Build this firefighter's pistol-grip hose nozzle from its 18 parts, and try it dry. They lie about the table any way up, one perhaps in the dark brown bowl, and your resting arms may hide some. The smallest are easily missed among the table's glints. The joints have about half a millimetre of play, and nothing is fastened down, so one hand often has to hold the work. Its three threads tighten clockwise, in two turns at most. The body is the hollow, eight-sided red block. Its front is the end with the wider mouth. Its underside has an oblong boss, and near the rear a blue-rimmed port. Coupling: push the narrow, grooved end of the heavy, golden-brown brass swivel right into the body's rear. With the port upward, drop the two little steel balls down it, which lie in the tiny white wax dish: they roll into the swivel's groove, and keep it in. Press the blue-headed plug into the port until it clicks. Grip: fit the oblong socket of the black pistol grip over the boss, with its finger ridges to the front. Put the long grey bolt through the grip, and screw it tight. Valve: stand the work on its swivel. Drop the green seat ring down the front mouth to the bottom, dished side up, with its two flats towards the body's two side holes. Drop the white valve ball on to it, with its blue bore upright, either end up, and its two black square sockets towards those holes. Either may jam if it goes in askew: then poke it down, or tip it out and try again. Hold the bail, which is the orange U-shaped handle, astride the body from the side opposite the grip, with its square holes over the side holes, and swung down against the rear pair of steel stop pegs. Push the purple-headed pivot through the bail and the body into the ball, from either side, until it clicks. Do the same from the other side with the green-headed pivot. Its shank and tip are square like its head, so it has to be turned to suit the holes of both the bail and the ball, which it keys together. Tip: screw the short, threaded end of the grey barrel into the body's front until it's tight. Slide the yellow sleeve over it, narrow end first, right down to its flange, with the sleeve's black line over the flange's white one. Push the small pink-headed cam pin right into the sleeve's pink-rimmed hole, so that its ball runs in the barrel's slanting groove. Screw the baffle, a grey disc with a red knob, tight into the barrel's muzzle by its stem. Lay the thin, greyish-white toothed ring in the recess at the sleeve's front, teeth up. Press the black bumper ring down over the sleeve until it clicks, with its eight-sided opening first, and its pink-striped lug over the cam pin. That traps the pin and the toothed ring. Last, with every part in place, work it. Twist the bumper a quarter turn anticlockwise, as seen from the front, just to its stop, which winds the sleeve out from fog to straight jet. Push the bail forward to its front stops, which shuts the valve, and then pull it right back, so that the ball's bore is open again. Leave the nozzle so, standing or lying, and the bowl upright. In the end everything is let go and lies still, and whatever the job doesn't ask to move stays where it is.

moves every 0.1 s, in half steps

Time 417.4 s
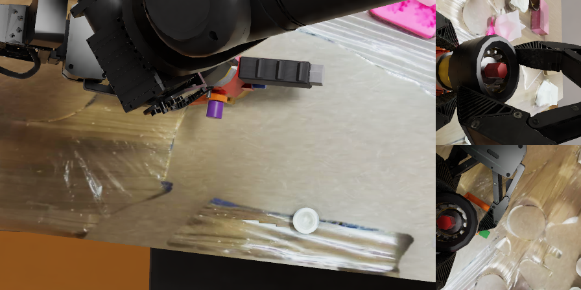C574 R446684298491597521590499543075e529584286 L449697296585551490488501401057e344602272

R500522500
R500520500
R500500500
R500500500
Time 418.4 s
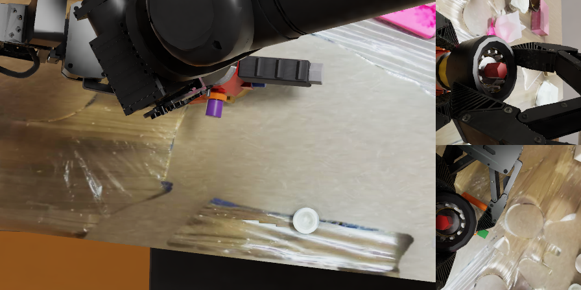C574 R446685299491597523591499540075e529586285 L449697297585551490488501401057e343602272

R502506498505518507490 L501502496
R501510494 L501502496
R503512495 L501502496
R503512495 L501502496
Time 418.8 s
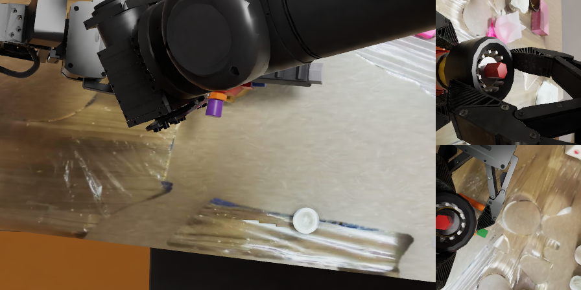C574 R446686299490596526594501533075e531589283 L449697297585551491488501401057e343602272

R503514493 L501502496
R505514493 L501502496
R505512493 L501502496
R503508495 L501502496
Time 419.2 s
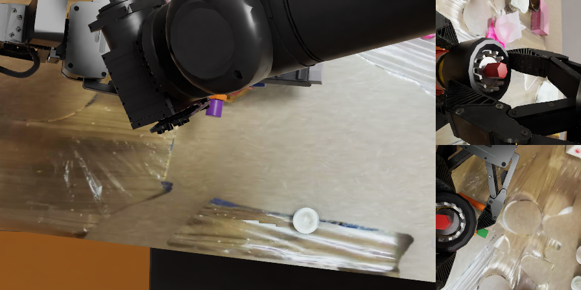C574 R446687299490596526594501533075e531589283 L449697297585551491488501401057e344602272

R501502496 L501502496
R500498498 L501502496
L501502496
L501502496
L501502496
L501502496
L501502496
L501502496
L501502496
L501502496
R500500498500484500490 L501502496
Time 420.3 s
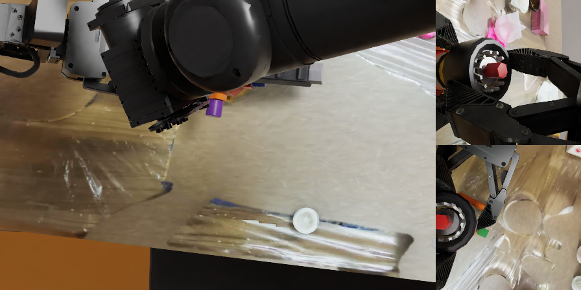C574 R446687299490596526594501535075e531589284 L449697297585551490488501401057e344602272

R498500498500468500490 L501502496
R498500498500462500490
R500500498500462500490
R500500498500462500490
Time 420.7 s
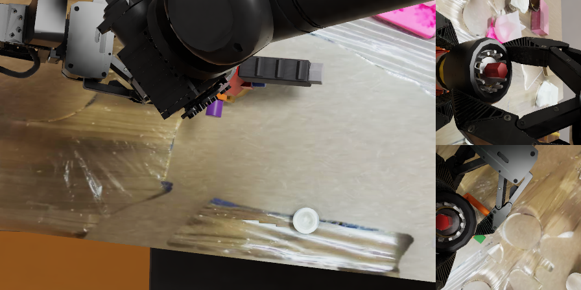C574 R446687298483596522582501558075e531583285 L449697297585551490488501401057e344602272

R500500498500464500490
R500500498500464500490
R500500498500462500490
R500498498500462500490
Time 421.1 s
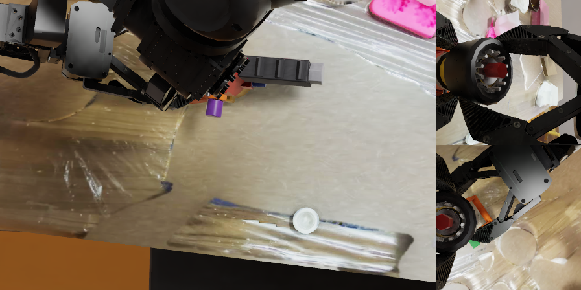C574 R445687298477596517563501578075e529578287 L449697297585551490488501401057e344602272

R500498498500462500490
R502500498500462500490
R502500498500462500490
R502500498500464500490
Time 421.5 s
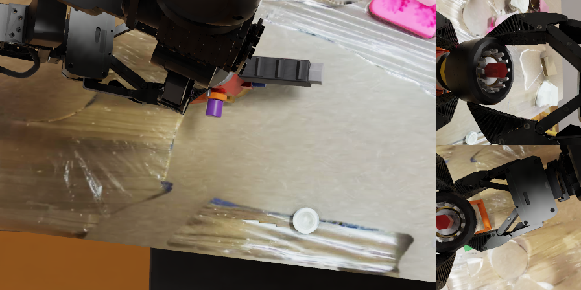C574 R445686298473596512542501591075e527574288 L449697297585551490488501401057e344602272

R502500498500464500490
R502500498500464500490
R502498498500462498490
R502498498500462498490
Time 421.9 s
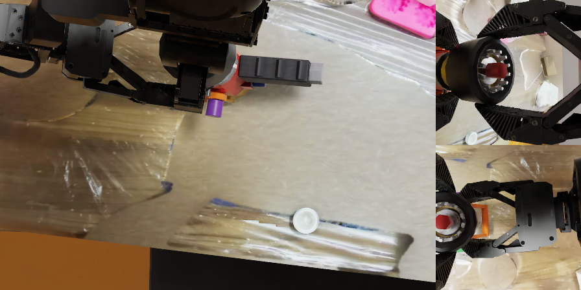C574 R445686297471596503514501599075e525569289 L449697297585551490488501401057e344602272

R502498500500462500490
R502500500500462500490
R502500498500464500490
R504500499500472500490
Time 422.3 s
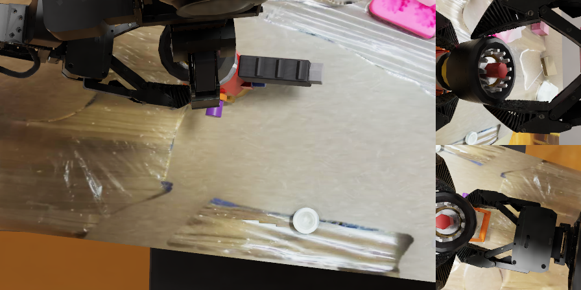C574 R445685297471596496488501599075e523565290 L449697297585551490488501401057e344602272

R504500499500478500490
R502500500500482500490
R502500500500482498490
R504500499500482498490
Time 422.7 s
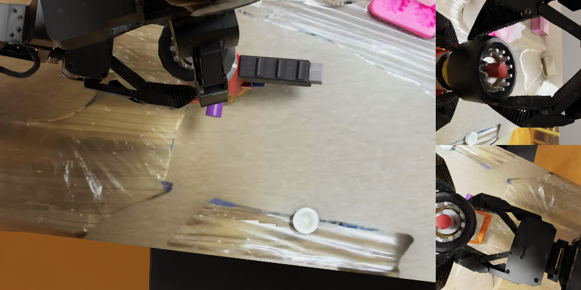C574 R445685297472596492474501597075e521563291 L449697297585551490488501401057e344602272

R504500499500482500490
R502502500500482500490e504504499
R502502500500480500490e504506499
R502502500498482500490
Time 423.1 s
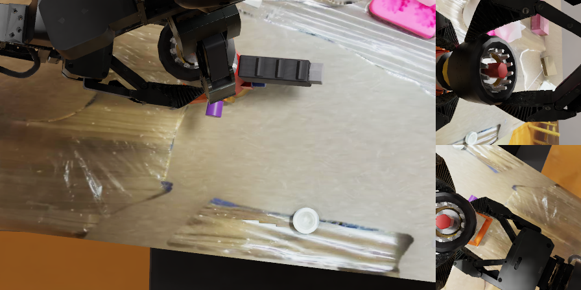C574 R445685296474596488461501592075e521563291 L449697297585551490488501401057e344602272

R504502499498484500490
R504502501500490500490
R502502502
hold
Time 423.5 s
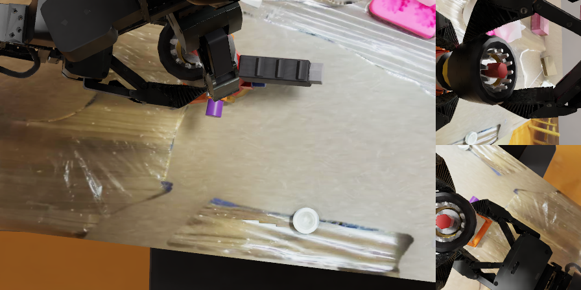C574 R445685296474596486456501590075e521563291 L449697297585551491488501401057e344602272

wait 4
R500500500
hold
L501502496
hold
R500500500500500500518
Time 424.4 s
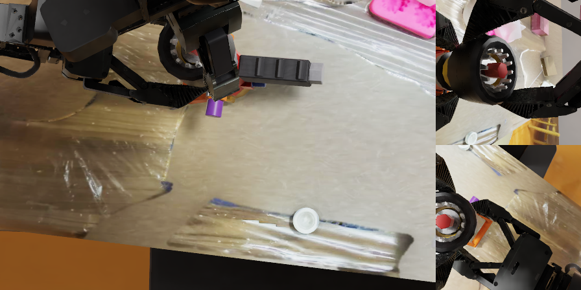C574 R445685296474596486456501590075e520563291 L449697297585551491488501401057e344602272

R500500500500500500518
R500500500500500500516
R500500500500500500509
hold
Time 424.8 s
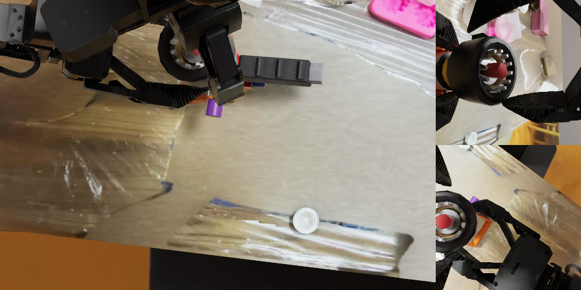C574 R445685296474596486456501590092e520563291 L449697297585551491488501401057e344602272

L501502496
hold
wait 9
L501502496500500500516
L501502496500500500516
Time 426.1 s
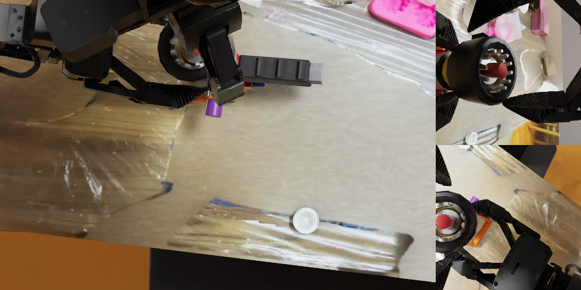C574 R445685296474596486456501590093e520563291 L449697297585552491488501401061e344602272

L501502496500500500514
L505494495500500498507
L505494495
L505494493
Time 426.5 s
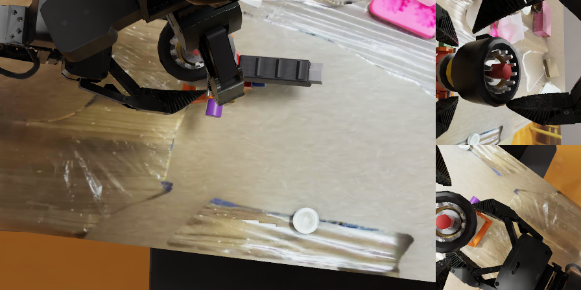C574 R445685296474596486456501590092e520563291 L448698297585552492489502401071e343602272

L507494493
L507494493
L507492493
L507492493
L507494493
L507494495
L507494495
L507494495
L507492495
L507492495
L505494495
L504496497
L504496497
L502498498
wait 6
R507474505 L478484502
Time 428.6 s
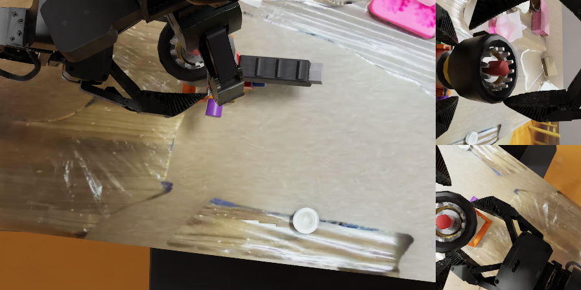C574 R446684296475596486455501590093e521562290 L449697296585551491488501401071e343602271

R514448508 L456470506
R514428512500502502493 L435478514500500500509
R512422510501504504493 L432488515500500500509
R508434511501504504494 L439500513500498502507
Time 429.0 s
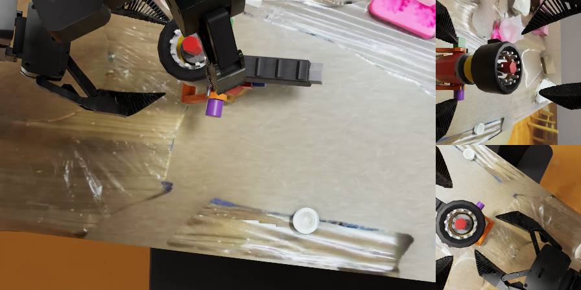C574 R449672297473595486457501590087e527554288 L437693297585551490488501401078e338599268

R513442506500506510483 L452526513501498504515
R520444500499510516485 L459550512501500504513
R526444499497514519488 L459568508501502504510
R518464501498510511494 L472546505500500502505
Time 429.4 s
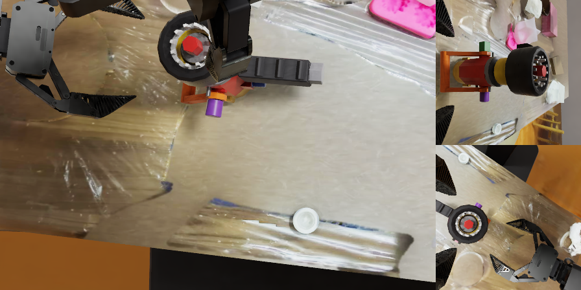C574 R452662297463592487462498593072e539550281 L429702299584553490488501401092e340603267

R516482499498512513490 L491550504
R517490495497514517491 L505562503
R526494495496516521492 L510578498498502502500
R516498497496510513500 L504550497
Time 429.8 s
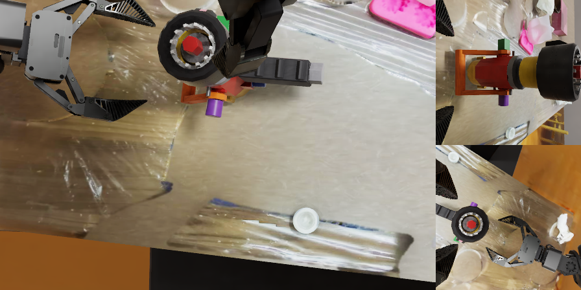C574 R455659297452587489470496595063e549553274 L429713300584553489487501401093e347612268

R520506496495516517492 L502518502
R519508494497520527493 L499502504
R533526490493526530487
R530530488491526530490
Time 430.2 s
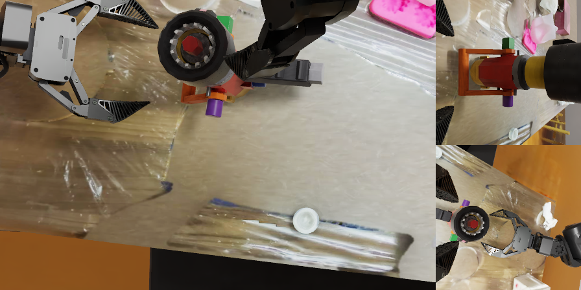C574 R458661297436577495484493598053e560560265 L429715300584553489487500401093e349613267

R531544492491526530487
R531552492491526530491
R530570488491524528494
R526580489492520524500
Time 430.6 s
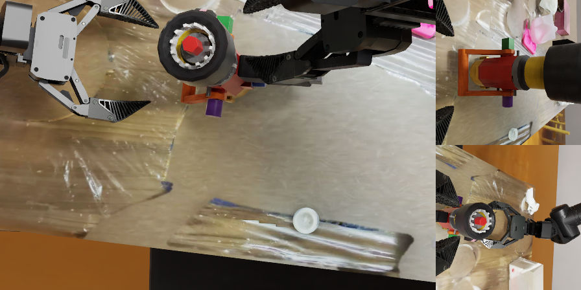C574 R463670297421561504501495600043e566572257 L429715300584553489487501401093e349613267

R522576486493516518500
R514576485494512511500
R506578489496508509500
R502578491496506509500
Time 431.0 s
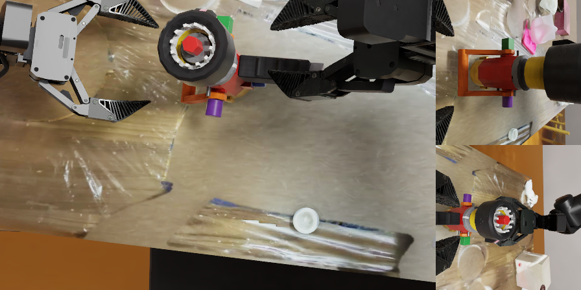C574 R466684296416553509509498600042e563583258 L429715300584553490487501401093e349613267

R501556492497504505500
R499548494
R494538499499502504500
R494538499
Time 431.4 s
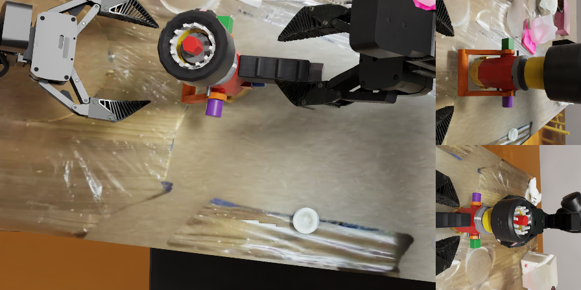C574 R466693295415552510511499599042e559591260 L429715300584553490487501401093e349613267

R495534497
R494524501
R496518501
R496516501500502502500
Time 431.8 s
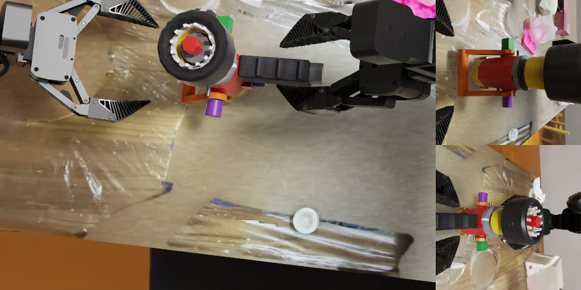C574 R465698295415551510511499599042e556595261 L429715300584553490487501401093e349613267

R496516501
R496516501
R496514503498502502500
R496508503
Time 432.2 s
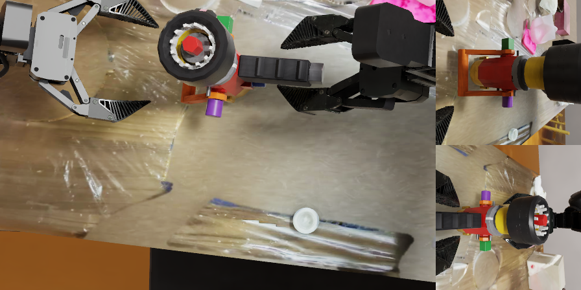C574 R465701295414551510512500599042e555598261 L429715300584553490487501401093e349613268

R498504500
hold
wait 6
R484508501 L514508497
R474514503 L524514498
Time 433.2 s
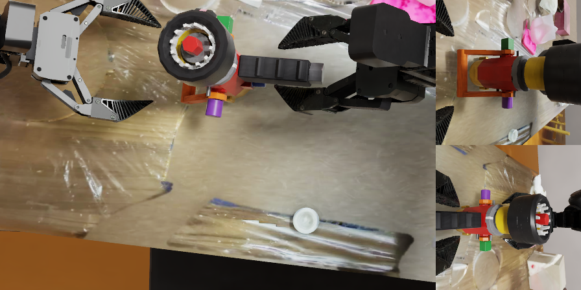C574 R463702295414550511512500599042e554599262 L431715300584553490487501401093e350614268

R474512501 L524514496
R482512501498502498500 L516514497
R484512503 L514514497
R482508501 L514512497
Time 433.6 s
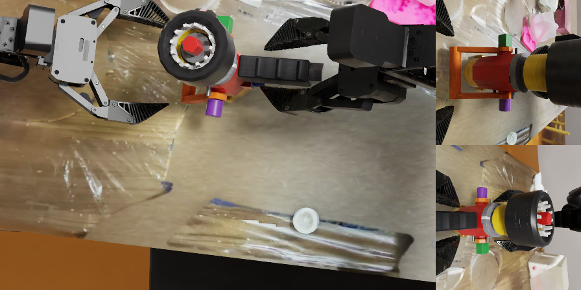C574 R459704296414551511513501599042e551601263 L435718299584553489487501401093e353616268

R490506500 L508508499
R492508501 L506508499
R490508502 L508510499
R486508503 L512510498
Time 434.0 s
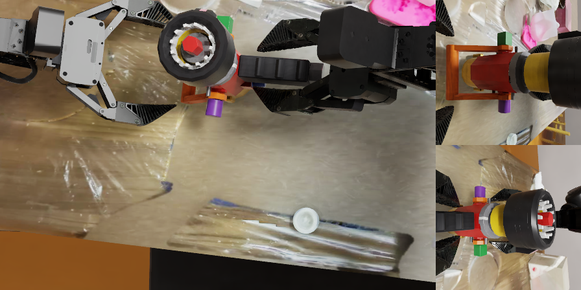C574 R457705296414551511513501599042e549602264 L436719299584553489487501401093e354617268

R488508502 L512510500
R494506501500500500460 L506506501500500502460
R498502500500500500460 L500504500500500502460
R500502500500500500467 L498500500500500500460
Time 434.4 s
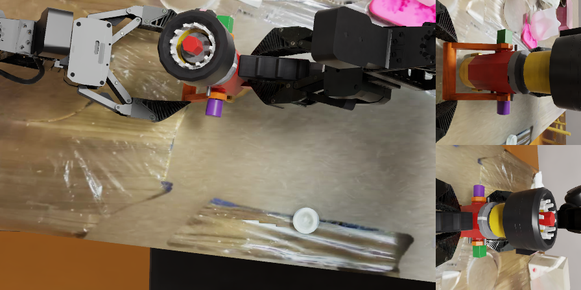C574 R456706296414551511513501599026e548603264 L438720299584553489487501401078e356618268

R500500500500500500475 L496502501500500500460
R500500500500500500474 L496502501500500500460
R500500500500500500474 L496502501500500500460
L496502501
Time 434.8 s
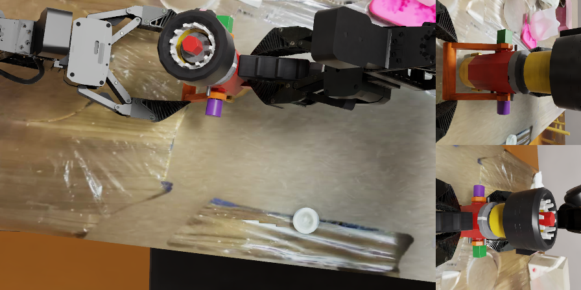C574 R456706296414550511513501599026e548603264 L438720299584553489487501401078e356618268

L496502501
L496502501
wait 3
L486488503503500514490
L474476505504500524490
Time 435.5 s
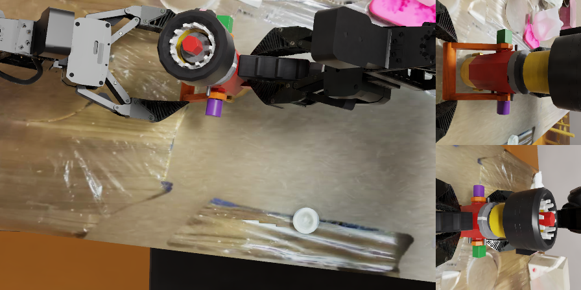C574 R456706296414550511513501599026e548603264 L438720299582556490487500401078e354616269

L471462505505502528490
L473456507505500528490
R504502501 L481452506505500528490
R504502501 L487448506505500526490
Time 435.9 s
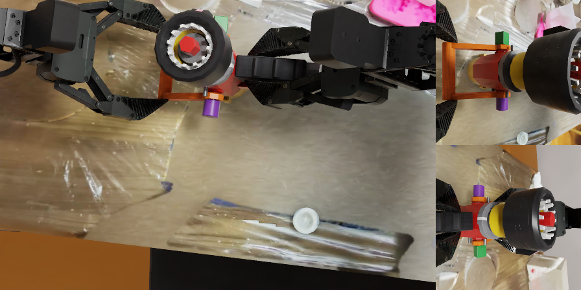C574 R455706296414550510512501599026e548603264 L432713299567574491487500401078e343598274

R506504501 L497446507505500526490
R507504503 L503446508505500526490
R507504503 L511444506507502525490
R507504503 L519444505507502525490
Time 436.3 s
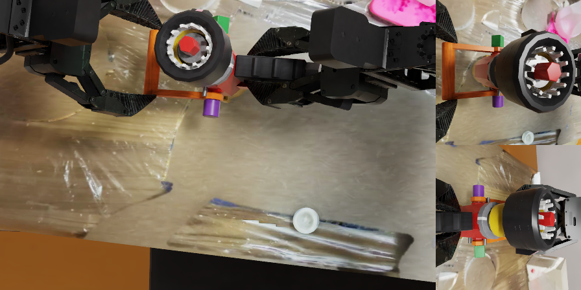C574 R455705296414550510512501599026e548603264 L430705299550586493488499401079e342588278

R508504501 L529448503507502525490
R508504501 L535448502507504525490
R506504501 L543450500506504523490
R504504501 L549454499506504523490
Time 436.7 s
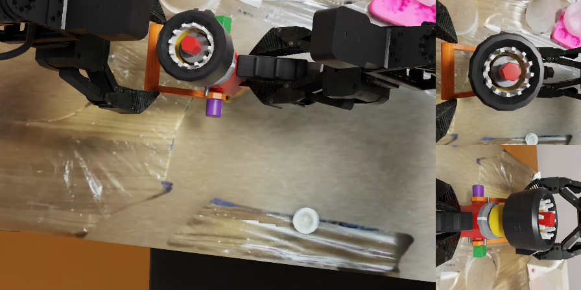C574 R455706296414550510513501599026e548603264 L433698299533594496489499401078e350582285

R504502499 L540468499504504511490
L531480500
L514490499
L514492499
